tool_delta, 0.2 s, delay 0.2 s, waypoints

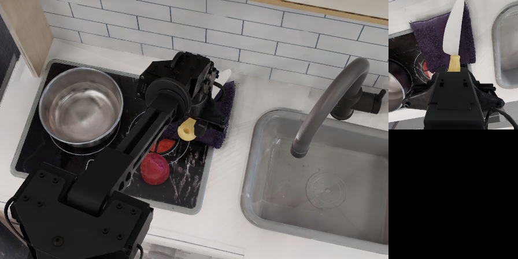R -5 782 341, -1 100 2, 89 1 -45, 26. Camera 848, 0 92 39, 100 0 0

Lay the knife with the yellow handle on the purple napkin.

R504487528500498501474
